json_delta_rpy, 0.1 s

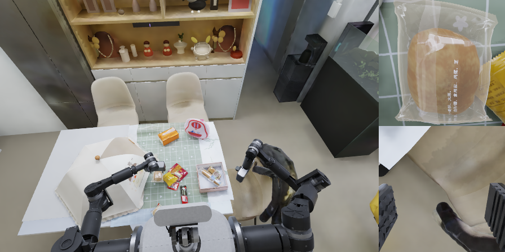R 406 -373 169, -1 -1 -100, 73 -68 0, 55. L 551 195 70, 14 -2 -99, -8 -100 1, 80. Camera -103 -16 1342, 64 -4 -77, -9 -100 -2

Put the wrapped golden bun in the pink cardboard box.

{"right": {"grip": 0.70}, "left": {"position": {"x": -0.7, "y": -0.7, "z": -1.2}}}
